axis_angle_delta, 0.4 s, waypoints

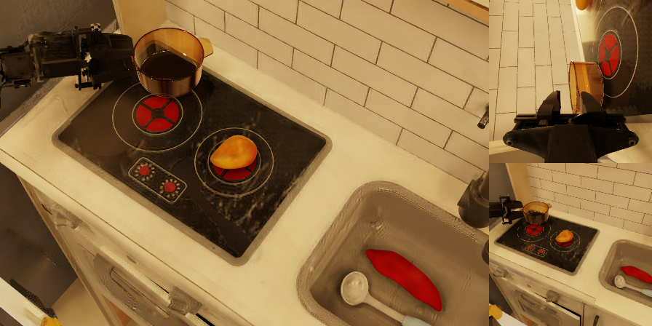R 347 225 126, 80 -56 -19, -15 12 -98, 24. Camera 44 -179 689, 41 31 -86, 60 -80 0

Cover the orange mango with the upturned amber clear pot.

position: 0.7 -0.7 0.0; rotation: -0.56 -0.81 -0.18 2.8; gripper: 0.3
